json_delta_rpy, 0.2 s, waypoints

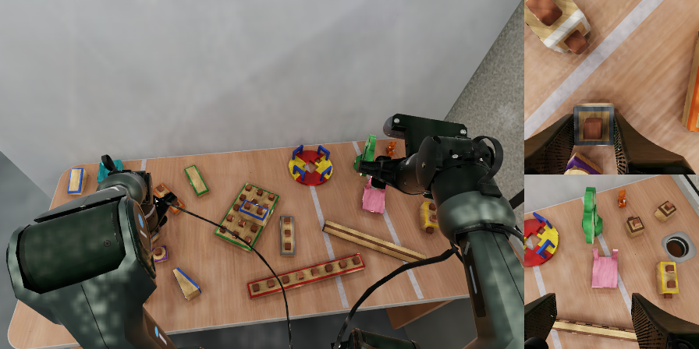R 271 -251 200, 49 -18 -85, -35 -94 0, 60. L 297 260 23, 11 17 -98, 73 -68 -4, 30. Camera -31 33 657, 59 -6 -80, -10 -100 0

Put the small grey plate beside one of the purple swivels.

{"left": {"position": {"x": 18.4, "y": 2.1, "z": 1.5}, "rotation": {"roll": 1.1, "pitch": -3.9, "yaw": -0.5}, "grip": 0.00}}
